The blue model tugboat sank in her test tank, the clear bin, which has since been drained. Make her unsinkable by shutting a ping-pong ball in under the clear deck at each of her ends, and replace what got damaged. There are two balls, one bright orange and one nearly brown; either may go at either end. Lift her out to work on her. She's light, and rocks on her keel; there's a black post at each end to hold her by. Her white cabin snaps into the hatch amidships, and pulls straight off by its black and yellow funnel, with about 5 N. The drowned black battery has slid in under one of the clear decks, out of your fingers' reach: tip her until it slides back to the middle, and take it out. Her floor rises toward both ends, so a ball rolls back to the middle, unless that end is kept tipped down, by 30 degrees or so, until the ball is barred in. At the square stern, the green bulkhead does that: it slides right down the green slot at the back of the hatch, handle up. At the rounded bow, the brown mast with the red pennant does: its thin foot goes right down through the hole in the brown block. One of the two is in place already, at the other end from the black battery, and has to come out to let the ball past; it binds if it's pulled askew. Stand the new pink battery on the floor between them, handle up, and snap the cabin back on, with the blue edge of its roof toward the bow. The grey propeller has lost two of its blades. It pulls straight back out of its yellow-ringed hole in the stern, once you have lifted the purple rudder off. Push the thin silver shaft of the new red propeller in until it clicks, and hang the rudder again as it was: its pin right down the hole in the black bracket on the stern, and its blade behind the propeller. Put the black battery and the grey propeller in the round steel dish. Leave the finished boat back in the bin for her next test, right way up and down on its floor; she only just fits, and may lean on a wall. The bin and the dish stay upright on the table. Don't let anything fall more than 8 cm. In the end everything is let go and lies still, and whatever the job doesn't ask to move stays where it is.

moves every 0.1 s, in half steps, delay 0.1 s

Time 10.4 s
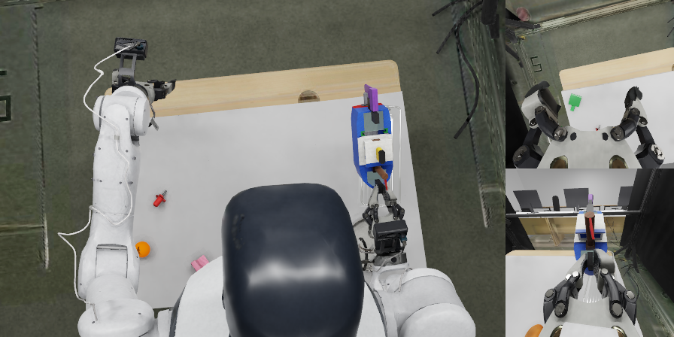C581 R574855295487488598599500513010e594804179 L439859356505582556600500492114e431815242

R470504506498478498491 L506510464509520493460
R457508507496468498491 L511514453511530489460
R453510509494464498491 L506520442513532487469
R451510509494462498491 L508518440513532487484
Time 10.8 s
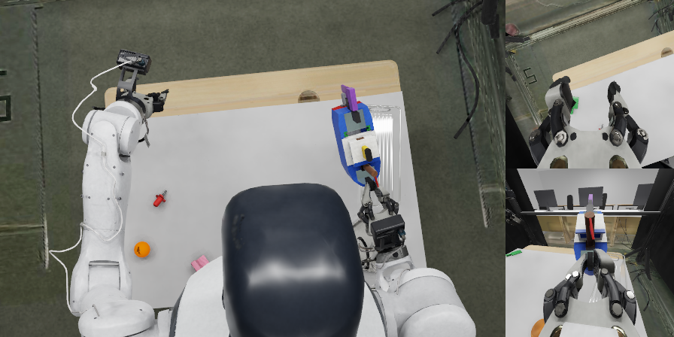C581 R568855297470489595595500530010e599805183 L442860350521577560597494475056e426816234

R451508509496462496491 L506520438511532489500
R453510511496462496491 L510518441513534489500
R453512511494462498491 L508518440513534487500
R455512511494464496491 L508520440511532487500
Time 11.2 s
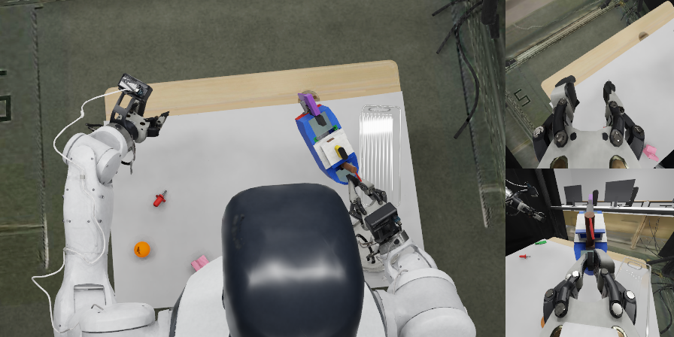C581 R557856299445492583583500556010e608806191 L445863338543568560586489450046e420816222

R457516509495464492491 L506520442511532489500
R457522507493464489491 L510520441513534487500
R461528509493466487491 L510520441513534487500e453472487
R461530509493468485491 L510522439511532489500e450468497
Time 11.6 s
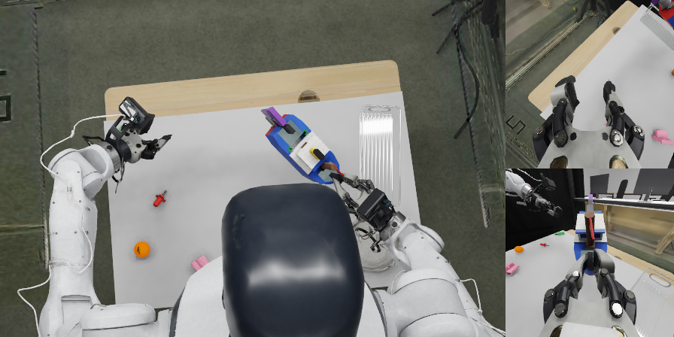C581 R548859300424500565565499576010e614808201 L448865327564555553569488429046e414813217

R463530510493468483491 L508524438511534491500
R463530508493466483491 L512520441511536487500
R463530510493466485491 L510518443511534487500e445452538
R463530512493466485491 L508522440511536491500
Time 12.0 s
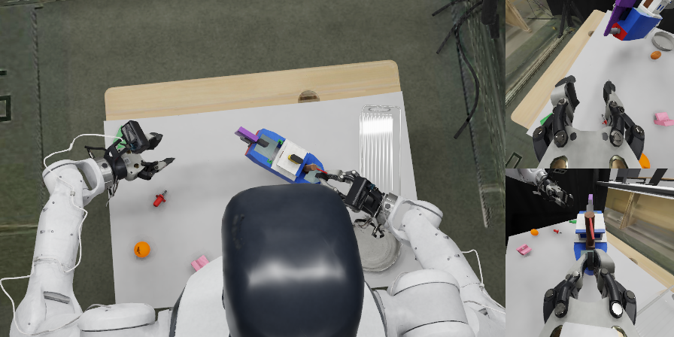C581 R540865301411512544544498590010e617810213 L451868315581543540548490413046e405806219

R463528514493468483491 L512522441511536491500
R465528514493468483491 L512516445511534487500
R465530512495466486491e496504588 L511518451511532489500e498484558
R465532512495466486491e494500596 L517524453511530489500e508490561
